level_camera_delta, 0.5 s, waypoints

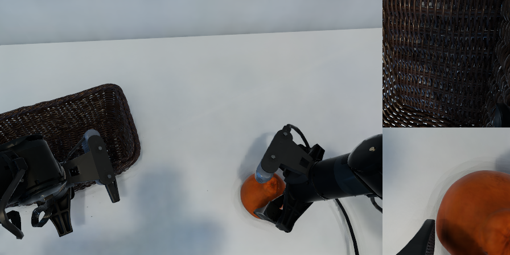R 129 566 197, -42 89 18, 52 7 85, 99. L -255 529 194, -29 93 24, 36 34 -87, 14. Camera 611, -3 86 51, 100 4 0

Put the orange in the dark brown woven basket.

R490515502500500503497 L498501498497500500486
